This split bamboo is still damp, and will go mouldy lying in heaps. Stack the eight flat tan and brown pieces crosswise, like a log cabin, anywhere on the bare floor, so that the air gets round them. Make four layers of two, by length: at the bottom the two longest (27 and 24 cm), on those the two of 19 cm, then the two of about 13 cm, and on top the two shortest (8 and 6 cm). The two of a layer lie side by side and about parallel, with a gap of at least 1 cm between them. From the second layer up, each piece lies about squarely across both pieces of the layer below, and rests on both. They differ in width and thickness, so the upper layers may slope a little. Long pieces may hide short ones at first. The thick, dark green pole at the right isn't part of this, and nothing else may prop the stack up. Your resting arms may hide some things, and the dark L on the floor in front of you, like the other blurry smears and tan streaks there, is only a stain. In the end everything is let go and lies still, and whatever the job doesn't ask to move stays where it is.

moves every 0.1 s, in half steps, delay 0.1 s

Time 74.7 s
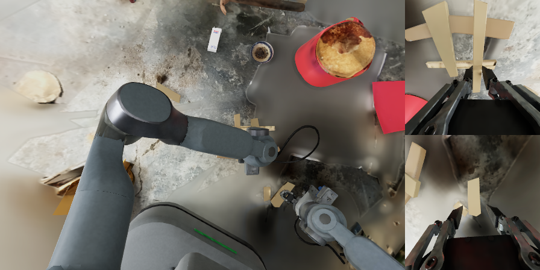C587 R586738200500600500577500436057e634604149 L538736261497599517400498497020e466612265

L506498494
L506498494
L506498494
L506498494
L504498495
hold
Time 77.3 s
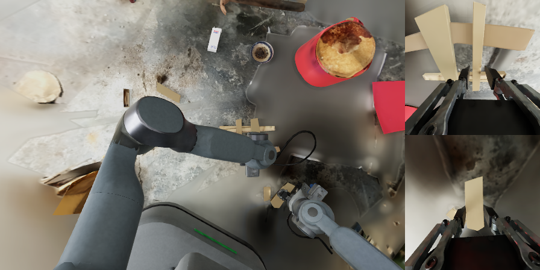C587 R586750199500600499577499436039e630611153 L541746257498599516400499497033e470618261

R484428525 L472436523499500498519
R484454525 L474460519500500500513
R496482514 L495484503
L502496495
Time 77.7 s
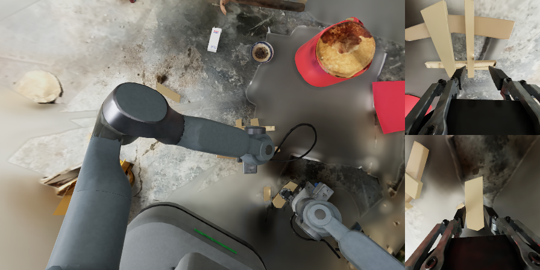C587 R584740202500600500577500436039e632606152 L537736261499599516400499497052e464612265

hold
hold
hold
hold
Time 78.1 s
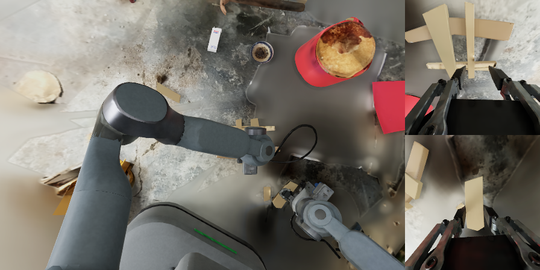C587 R584740202500600500577500436039e632606152 L537736260499599515400499497052e463612265

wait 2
L479506523500486500500e479502500
L418516583496452500500e428506495
L330528654496412500500e369506487
L245524707500386504500e331496474
L324514632502430503500e396496479
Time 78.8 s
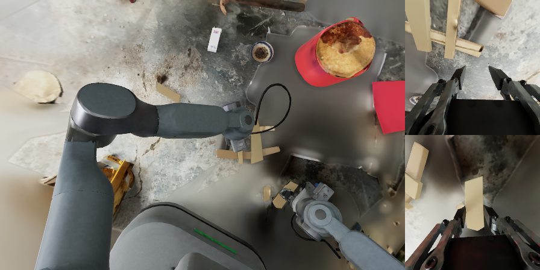C587 R584740202500600500577500436039e632606152 L514739280493599510410499456052e448612264

L311500621506432503500e403486475
L291486609507424501500e396480467
L314486601508444507500e420480476
L402490546504472502500e462490485
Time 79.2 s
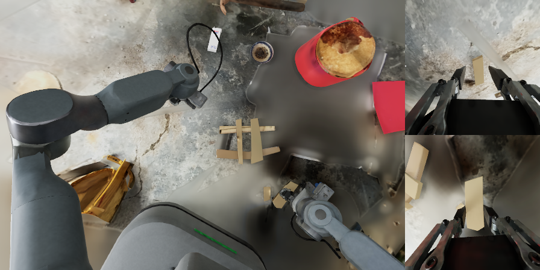C587 R584740202500600500577500436039e632606152 L473738305486599509443499418052e426609259

L482500508501490497500e490500494
L476500511503494501500
L497502499
hold
